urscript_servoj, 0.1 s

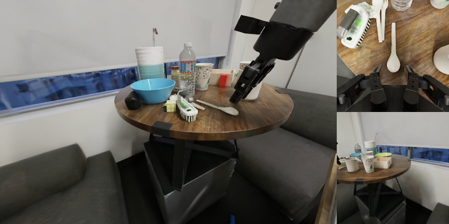R joints -179 -87 145 -168 -89 -3, 408 148 59, 34 3 -94, 8 -100 0, 46. Camera 276 481 178, 73 -50 -47, -59 -81 -5
servoj([-3.1199, -1.5110, 2.5235, -2.9300, -1.5533, -0.0593])
rq_move(116)

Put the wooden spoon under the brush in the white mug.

servoj([-3.1231, -1.4392, 2.5217, -2.9980, -1.5500, -0.0683])
